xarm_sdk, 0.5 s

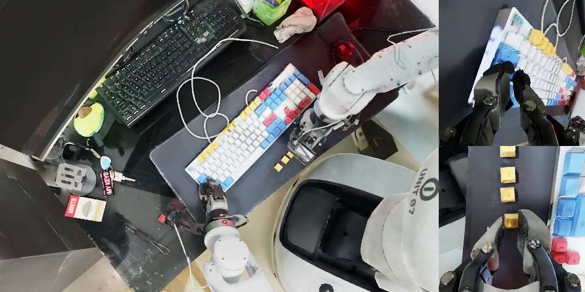R 270 -130 34, 15 42 -90, 95 -32 1, 14. L 444 63 41, 45 -65 -61, 8 -65 75, 0. Camera 379 167 1120, 7 -19 -98, -92 -39 0
right.set_servo_cartesian([270.4, -130.1, 33.9, 179.3, -26.3, 71.6])
right.set_gripper_position(101)
left.set_servo_cartesian([443.6, 62.9, 40.8, 129.0, -14.0, 24.0])
left.set_gripper_position(0)

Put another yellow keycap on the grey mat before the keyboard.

right.set_servo_cartesian([266.5, -130.3, 20.6, 180.1, -26.0, 71.4])
right.set_gripper_position(0)
